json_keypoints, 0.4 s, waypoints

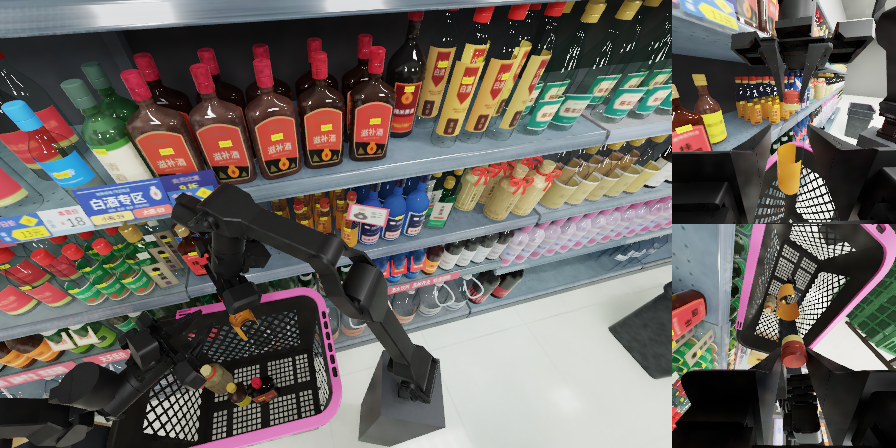R 214 -20 193, -16 31 -94, -90 -43 1, 22. L 177 32 162, 64 -77 0, -77 -64 1, 40. Camera -104 -198 736, 64 -13 -75, -20 -98 0
{"right": {"points": [232.9, -56.8, 305.5, 233.2, -10.5, 192.8, 195.2, -28.8, 193.1]}, "left": {"points": [101.0, 124.7, 162.5, 154.1, 13.0, 162.6, 200.4, 51.1, 162.1]}}

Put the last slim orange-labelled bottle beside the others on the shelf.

{"right": {"points": [232.1, -56.0, 305.7, 222.7, -13.9, 193.3, 204.5, -22.7, 193.3]}, "left": {"points": [106.0, 117.2, 162.2, 156.6, 3.5, 162.3, 207.9, 45.7, 161.8]}}
